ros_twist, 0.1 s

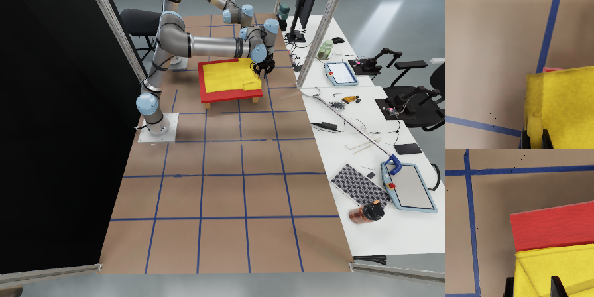R 695 -128 209, 0 0 -100, -100 4 0, 33. L 604 247 122, 0 1 -100, 22 -98 -1, 12. Camera 468 -1109 985, -3 50 -87, 100 0 -3

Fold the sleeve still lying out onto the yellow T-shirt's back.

right_twist: {linear: {x: 0.000, y: 0.000, z: 0.000}, angular: {x: 0.00, y: 0.00, z: 0.00}}
right_gripper: {position: 0.033}
left_twist: {linear: {x: 0.003, y: -0.005, z: -0.001}, angular: {x: 0.03, y: 0.01, z: 0.00}}
left_gripper: {position: 0.000}
